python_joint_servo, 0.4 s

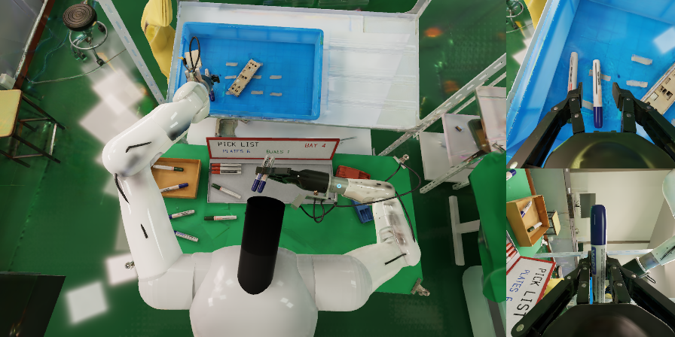R joints 55 -41 -31 67 -30 -80 -105, 346 -19 325, 17 98 0, 0 0 100, 16. L joints -140 72 99 -65 110 68 -155, 710 187 350, 71 5 -70, 20 -97 13, 46. Camera 32 10 1247, 33 -1 -94, 1 -100 1
right.servo_j([0.960, -0.722, -0.536, 1.162, -0.521, -1.400, -1.833])
right.gripper.move(0.016)
left.servo_j([-2.452, 1.254, 1.731, -1.129, 1.921, 1.187, -2.709])
left.gripper.move(0.046)

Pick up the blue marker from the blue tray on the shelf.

right.gripper.move(0.000)
left.servo_j([-2.432, 1.269, 1.730, -1.071, 1.919, 1.159, -2.675])
left.gripper.move(0.031)
